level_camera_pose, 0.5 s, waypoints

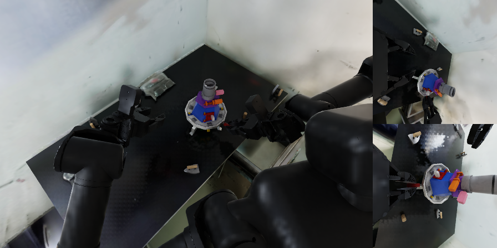R 182 688 447, -57 69 44, 58 -3 81, 13. L -106 586 431, 39 58 71, 88 -1 -47, 50. Camera 767, 1 83 56, 100 -1 0
R546672362443569544558497581013 L474646358539558571588499453050

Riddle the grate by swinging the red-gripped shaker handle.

R544672360445570546562497579000 L474647358539558571588499453050
